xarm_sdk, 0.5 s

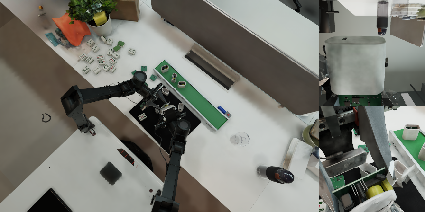R 373 -4 172, 34 83 -43, 92 -39 -2, 46. L 379 11 208, 8 -98 -16, 100 8 -1, 38. Camera 208 -118 1071, 18 16 -97, 68 -74 0
right.set_servo_cartesian([372.9, -3.5, 172.4, -176.9, -64.2, 64.2])
right.set_gripper_position(448)
left.set_servo_cartesian([378.6, 11.3, 207.7, -175.1, 80.8, 99.5])
left.set_gripper_position(364)

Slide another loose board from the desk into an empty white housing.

right.set_servo_cartesian([373.8, -3.9, 172.4, -177.3, -64.2, 64.6])
right.set_gripper_position(339)
left.set_servo_cartesian([377.4, 11.6, 206.0, -176.4, 80.7, 98.2])
left.set_gripper_position(479)
